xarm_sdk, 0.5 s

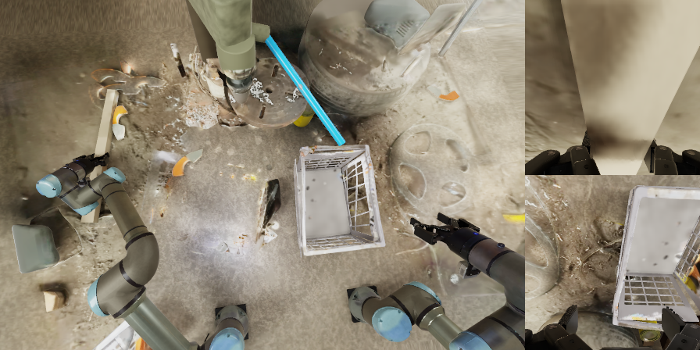R 377 -359 435, 49 2 -87, -3 100 0, 87. L 828 869 23, 63 -9 -77, 14 99 0, 50. Camera 425 181 1113, 20 -8 -98, -11 -99 6
right.set_servo_cartesian([376.8, -359.4, 435.5, 179.8, 29.6, -178.3])
right.set_gripper_position(848)
left.set_servo_cartesian([827.5, 869.3, 22.8, 180.0, 39.9, 171.8])
left.set_gripper_position(483)

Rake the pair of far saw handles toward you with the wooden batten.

left.set_servo_cartesian([811.2, 841.1, 26.5, 180.0, 40.1, 165.0])
left.set_gripper_position(87)
